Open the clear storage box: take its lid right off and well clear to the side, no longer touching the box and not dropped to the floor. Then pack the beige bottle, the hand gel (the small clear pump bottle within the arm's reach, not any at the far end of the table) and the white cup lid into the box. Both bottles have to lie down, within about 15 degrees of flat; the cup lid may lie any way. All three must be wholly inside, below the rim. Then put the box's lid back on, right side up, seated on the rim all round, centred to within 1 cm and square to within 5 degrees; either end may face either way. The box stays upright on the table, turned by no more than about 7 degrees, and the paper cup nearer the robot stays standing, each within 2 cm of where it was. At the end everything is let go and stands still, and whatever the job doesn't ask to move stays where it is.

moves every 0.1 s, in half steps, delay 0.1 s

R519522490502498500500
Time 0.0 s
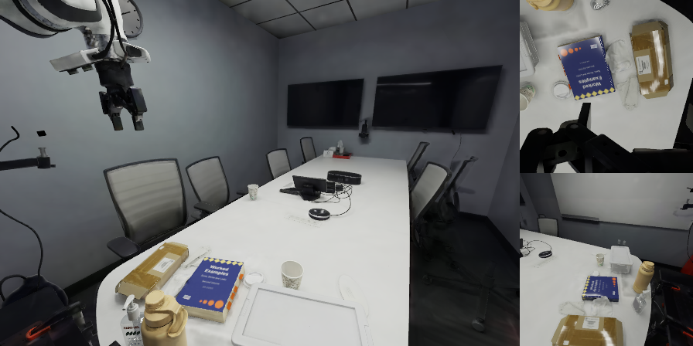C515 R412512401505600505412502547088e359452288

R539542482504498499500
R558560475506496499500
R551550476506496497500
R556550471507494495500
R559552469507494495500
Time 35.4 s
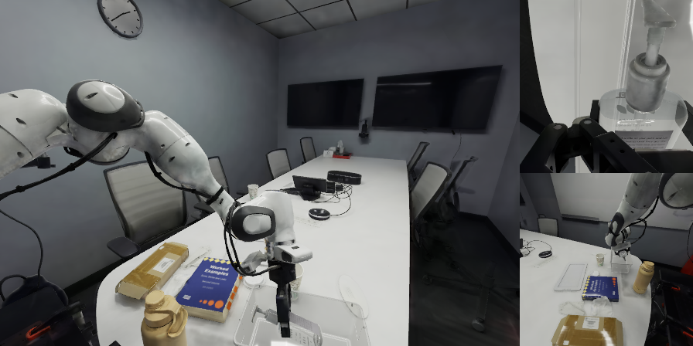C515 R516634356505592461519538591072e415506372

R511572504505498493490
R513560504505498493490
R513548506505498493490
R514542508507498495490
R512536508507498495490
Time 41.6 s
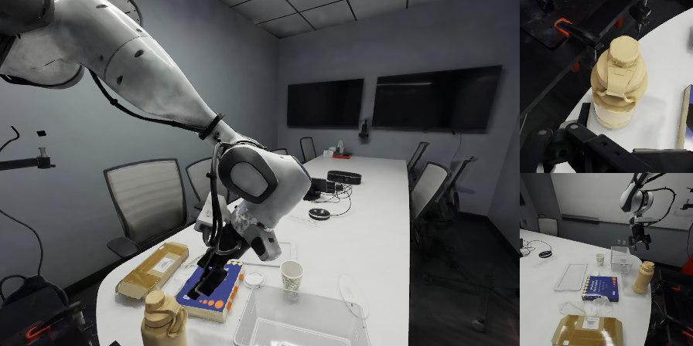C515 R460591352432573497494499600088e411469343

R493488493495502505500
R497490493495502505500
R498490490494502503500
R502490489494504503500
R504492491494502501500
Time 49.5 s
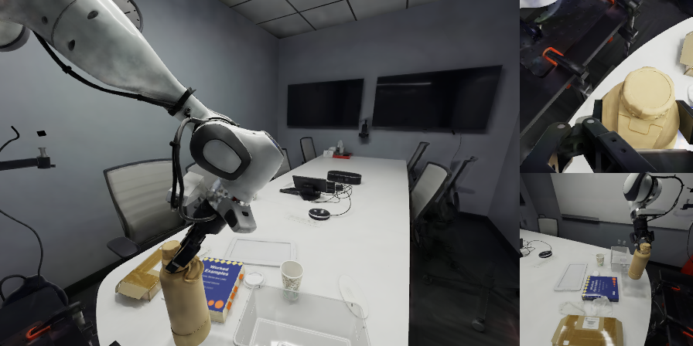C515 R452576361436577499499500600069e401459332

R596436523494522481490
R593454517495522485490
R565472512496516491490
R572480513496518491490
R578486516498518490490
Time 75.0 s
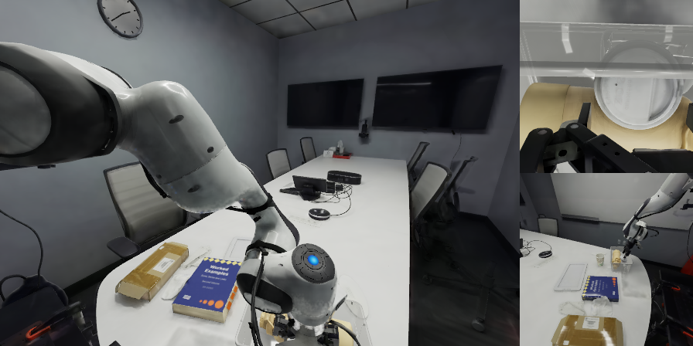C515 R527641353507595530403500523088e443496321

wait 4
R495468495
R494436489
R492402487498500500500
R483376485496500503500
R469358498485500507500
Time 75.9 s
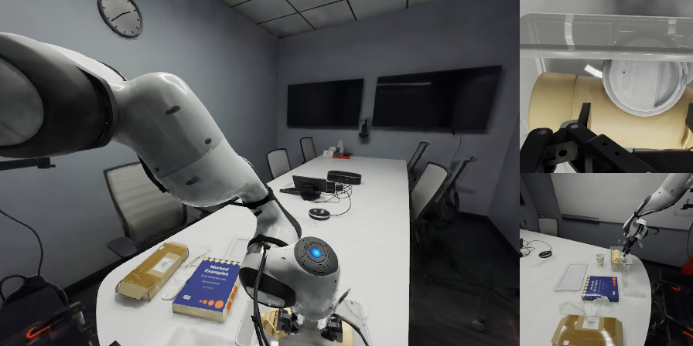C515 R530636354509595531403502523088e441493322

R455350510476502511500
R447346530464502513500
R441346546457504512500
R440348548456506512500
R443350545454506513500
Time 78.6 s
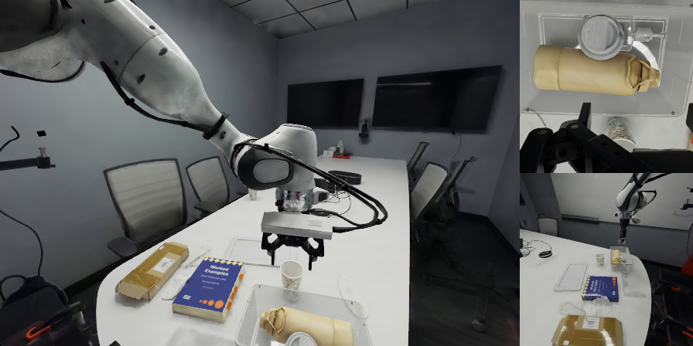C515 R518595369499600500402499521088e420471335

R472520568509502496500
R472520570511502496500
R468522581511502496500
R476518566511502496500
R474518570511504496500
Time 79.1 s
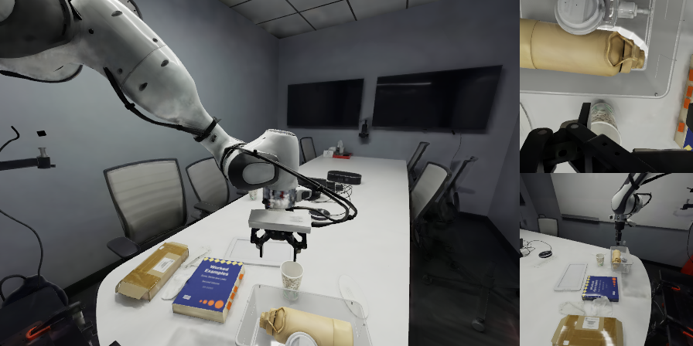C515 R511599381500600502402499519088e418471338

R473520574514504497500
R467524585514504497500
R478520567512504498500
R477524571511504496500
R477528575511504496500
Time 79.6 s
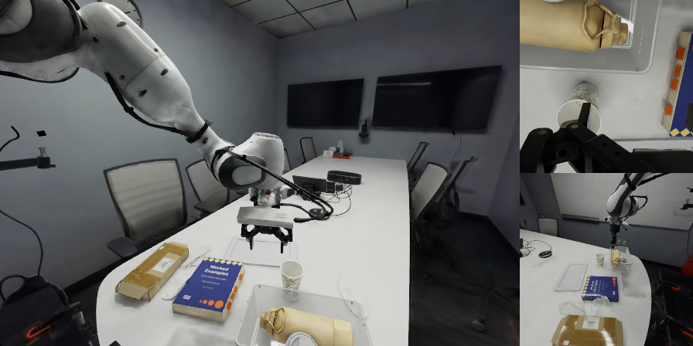C515 R505601392500600506402499519088e416471340

R471532587514502497500
R480528569512504498500
R481532573512504498500
R481532575512504498500
R475536586512504498500
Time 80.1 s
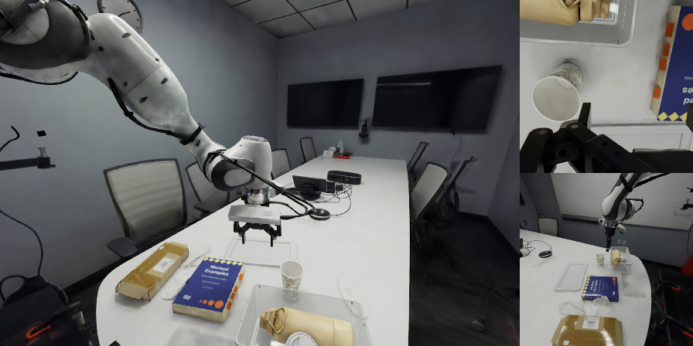C515 R497603405501599510402499518088e415472344

R485530570510504498500
R481532575512504498500
R482532581512504498500
R478534592514504497500
R487530574512504498500
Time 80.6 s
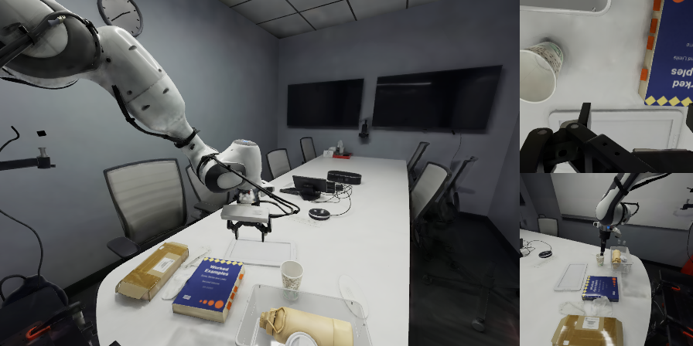C515 R490607416501599514401499517088e414474348

R486532580512504498500
R487534584512504498500
R483536595512504498500
R490532579512504498500
R489532581512504498500
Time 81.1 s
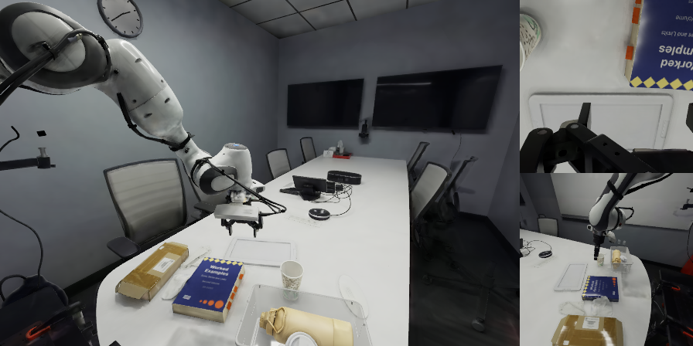C515 R484610427502598517401499515088e413477351

R488534586512506498500
R481536595512506498500
R490532579512506500500
R487534584512504500500
R488534586512504500500
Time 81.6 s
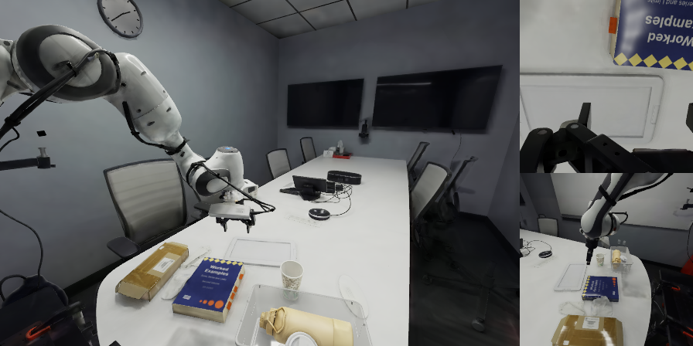C515 R478613439503598521401500515088e413480357

R483536597514504497500
R488532579512504498500
R485536584512504498500
R484536586512506500500
R480538597512506500500
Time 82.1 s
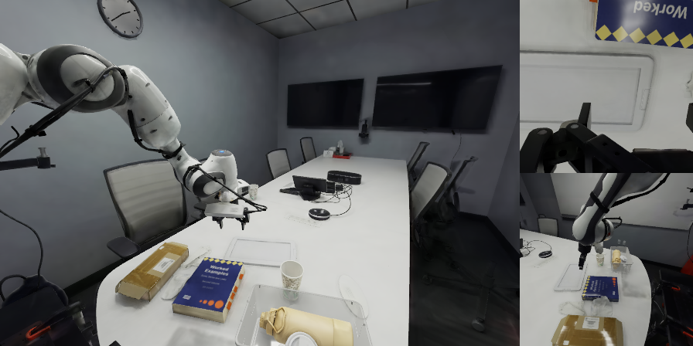C515 R472616451504597525401500513088e412485361

R488532579512506500500
R487534584512504500500
R487536584512504500500
R486536588512504500500
R488534579512506498500
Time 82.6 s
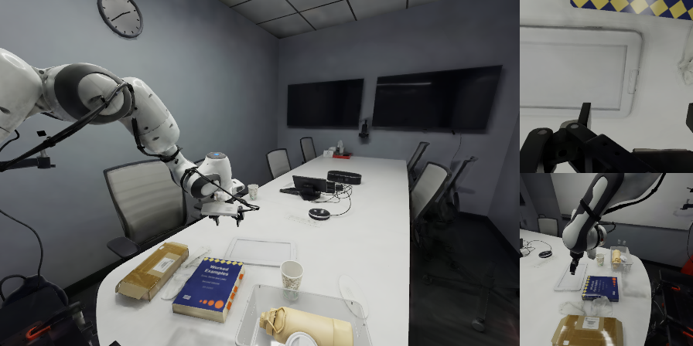C515 R466619463504596528401500513088e410490367

R494544566510506498500
R501550551508506499500
R509552539508506499500
R514550534508506499500
R514544532508506499500
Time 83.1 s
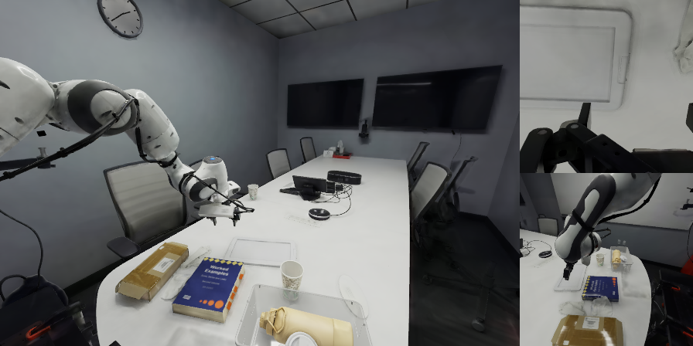C515 R462624471504595530401501513088e409496371

R512540530508504500500
R510536531506504501500
R509534529506504501500
R509534527506504501500
R511532524506506501500
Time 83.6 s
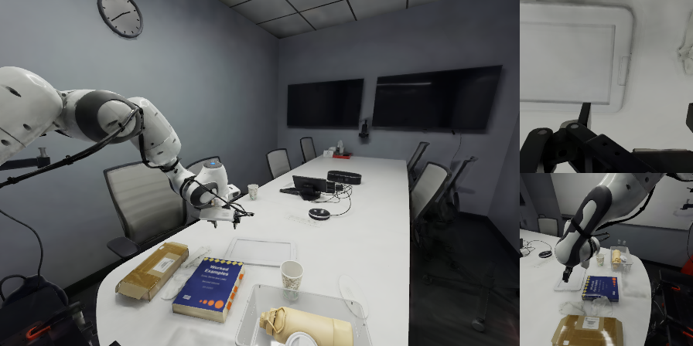C515 R461628473504595531401501512088e410500373

R510526522506506501500
R512522520506506501500
R512518518506506499500
R512518518506504499500
R511518516506504499500
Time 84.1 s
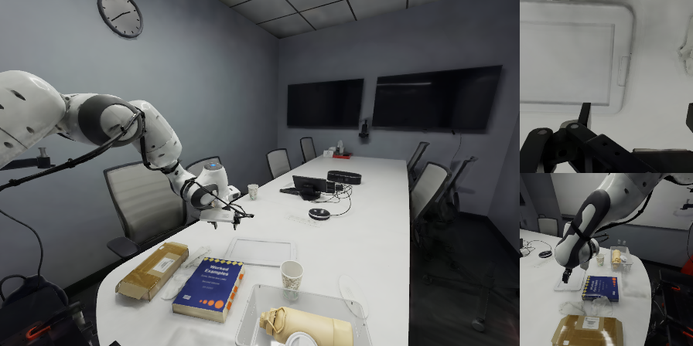C515 R461629474504595531401500513088e410502373

R509518515506504501500
R506514511
R503506507
R503500504
R502494500
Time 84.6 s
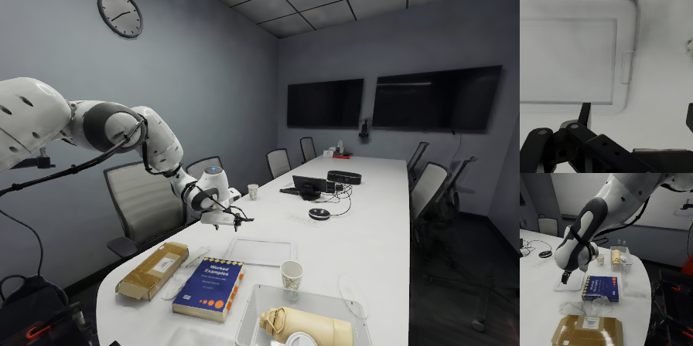C515 R462632476505594534401500515088e410505374

R502494498
R499496496
R499498494
R497498494
R497498494
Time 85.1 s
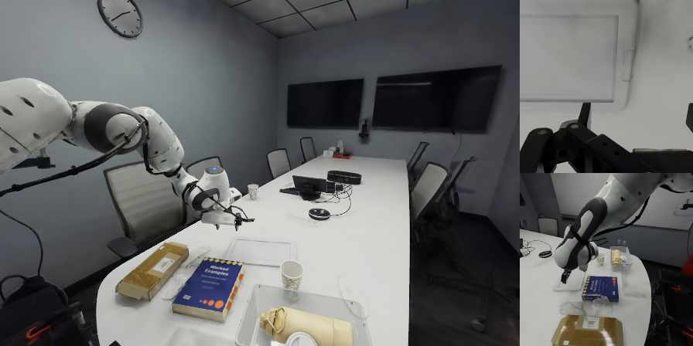C515 R463632477505594534401500515088e411505374

R495498495
R495498495
R497498494
R497498494
R497498494
R499526504498500500462
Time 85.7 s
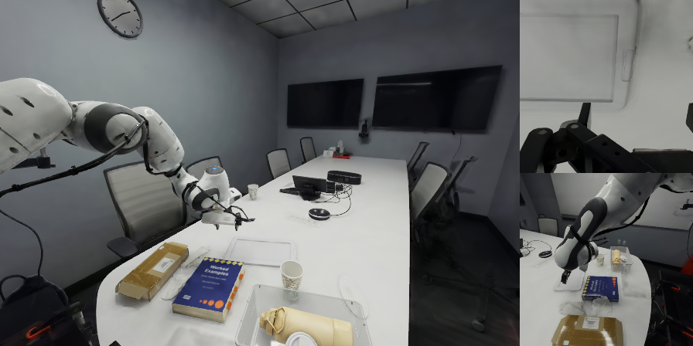C515 R463632477505594534401500515088e411506374

R503554514498502500462
R505580526498502500465
R507574527500502500474
R511584539500502498484
R513588546502504498494
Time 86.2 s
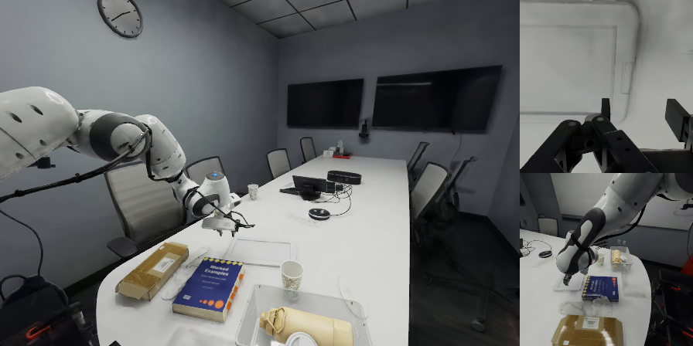C515 R462639476504594533401499515052e412511376

R513590550
R514596552
R513598550
R515584546
R514570542
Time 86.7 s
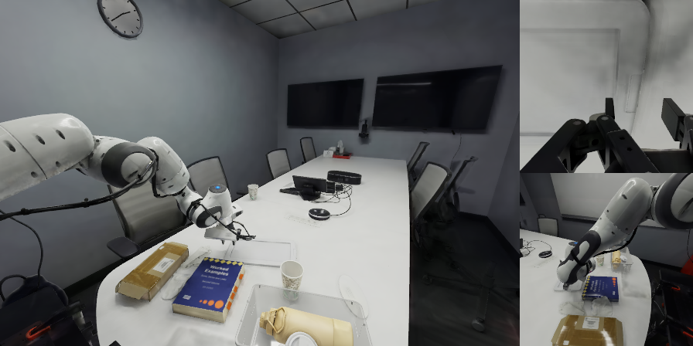C515 R463653481504594534401498515050e412526378

R513546534
R511528526
R510516521
R507512515495502495500
R506510511495502495460
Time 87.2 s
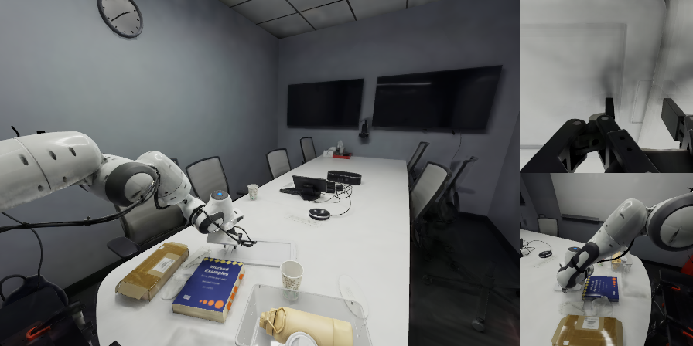C515 R464659485503593535401498515050e411536379

R506512509495502495460
R504510509497502496460
R504506509500502498463
R501506504500502500470
R500506500500500500470
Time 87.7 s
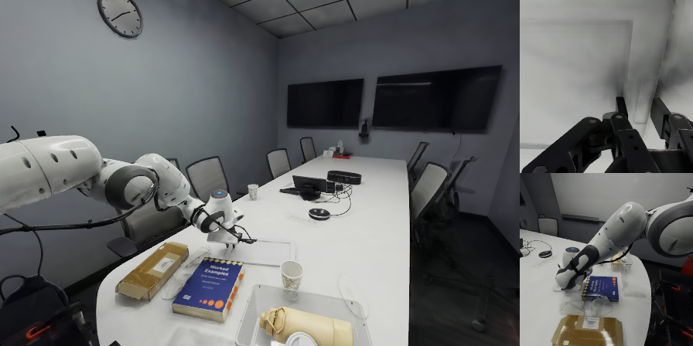C515 R465660486505594534401500516030e410539379

R502506498500500500470
R499506496
R499506496
R499506494
R499506494
R499476494
R499446494
R499416494
R499388494
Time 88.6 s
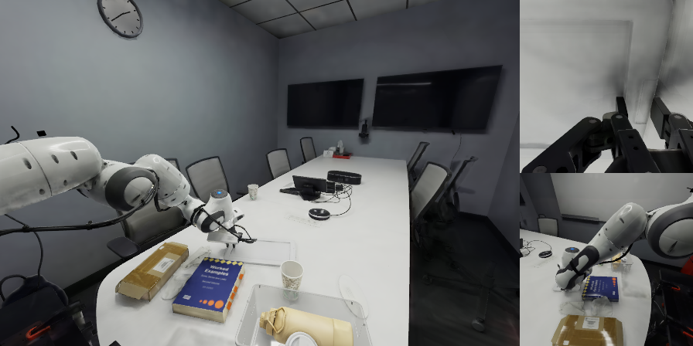C515 R465659487505594534401500516030e410539379

R499396494
R496418489
R493446483
R490464479
R492470481
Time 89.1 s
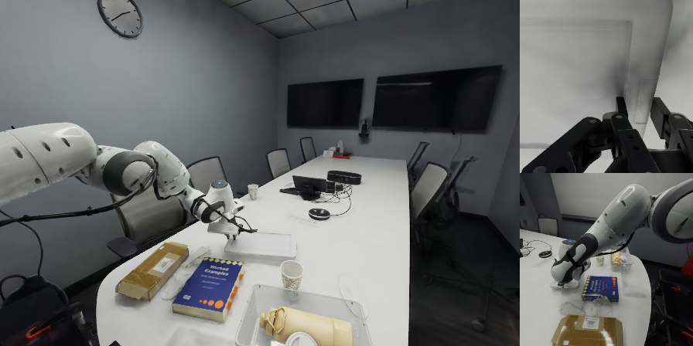C515 R465649488506594535401500516030e411530379

R495470487
R496468489
R496476489
R495490485
R493504485
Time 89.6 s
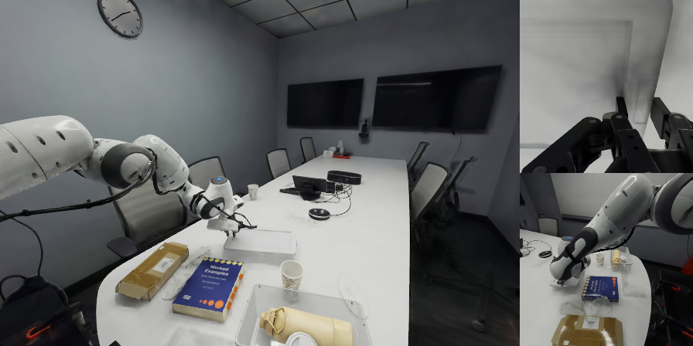C515 R465644488506594534401500516030e411526379

R496514489
R497514494
R500510502
R501504506
R504500509
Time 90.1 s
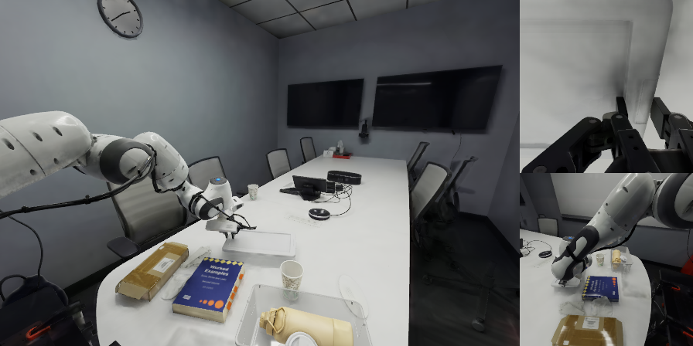C515 R464646485505594533401500516030e411524379

R502500510
R501500508
R501502508
R501502508
R501502508
R501504506
R501504504
R500506502
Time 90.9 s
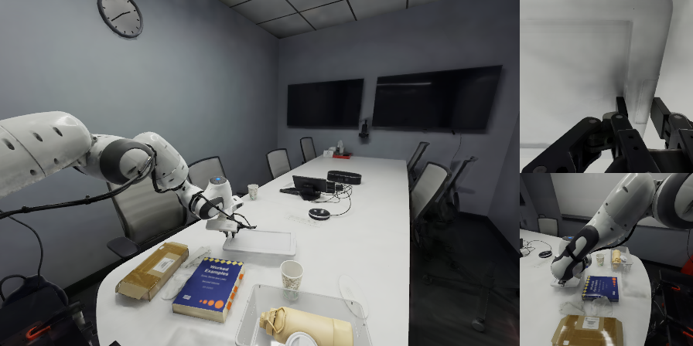C515 R464645486506594534401500516030e411524379

R500504500
hold
hold
hold
hold
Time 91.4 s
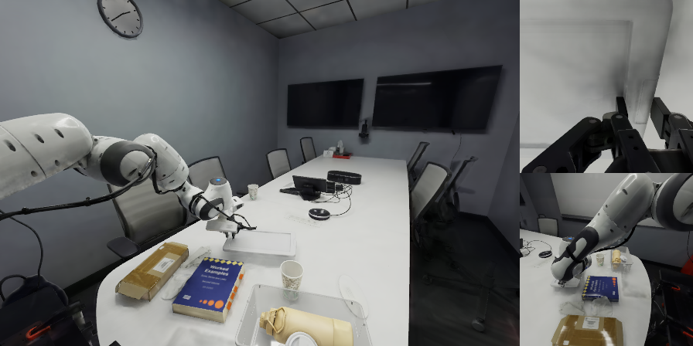C515 R465646486506594534401500516030e411524379

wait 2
R500454498
R500406498
R505372471498500500490
R505354438494502503490
R504378402491502504490
R502406378489502506490
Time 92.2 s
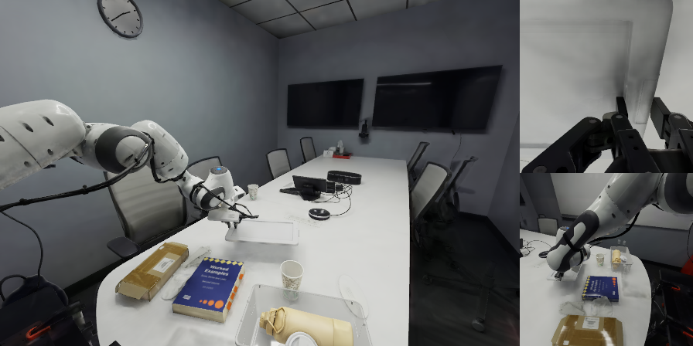C515 R468631487508593536401501517030e411515377

R497432366489500506490
R487458388491500506490
R486464393493500503490
R488466394
R496462389496502503490
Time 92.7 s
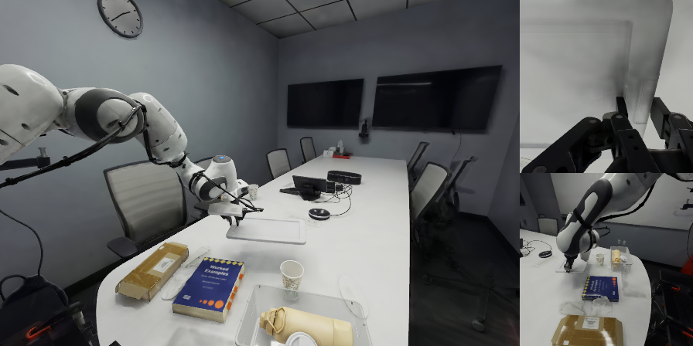C515 R472621471506594532401501517030e413498369

R495466405
R498464403
R499462398498504502490
R500462390
R495468409
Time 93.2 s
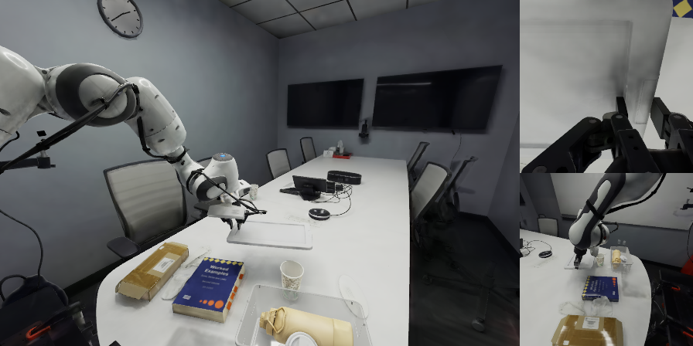C515 R475618457506595530401500517030e415489362

R497466405
R496464403500504502490
R500462392
R497466409
R499466407500506500490
